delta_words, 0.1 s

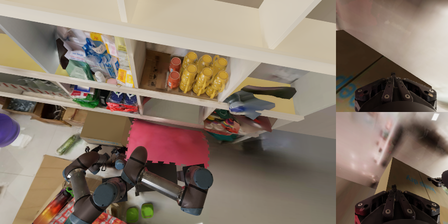R -340 1687 233, -13 78 61, -94 10 -33, 0. L -624 1860 271, 18 71 68, -88 42 -20, 0. Camera 1923, 7 93 35, 100 -7 0

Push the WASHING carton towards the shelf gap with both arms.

R right 2 up 8 away 19 tipaway 1 cw 1 tipright 1 L left 2 up 17 away 22 tipaway 2 tipleft 1 open 1
